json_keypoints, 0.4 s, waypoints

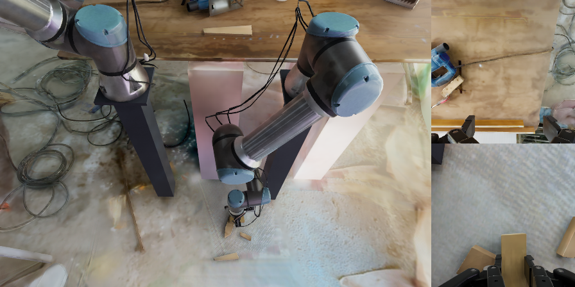R -165 -115 -818, 1 -8 -100, -99 -11 0, 31. L 375 350 406, 45 0 -89, 0 100 0, 88. Camera -616 -16 607, 55 2 -84, 3 -100 0
{"right": {"points": [-165.7, -105.3, -698.7, -139.1, -112.5, -818.2, -190.0, -118.2, -818.2]}, "left": {"points": [320.1, 349.7, 513.0, 374.5, 404.0, 406.4, 374.7, 296.4, 405.9]}}

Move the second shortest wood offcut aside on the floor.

{"right": {"points": [-166.2, -105.8, -680.3, -155.0, -114.9, -799.8, -174.9, -117.1, -799.9]}}
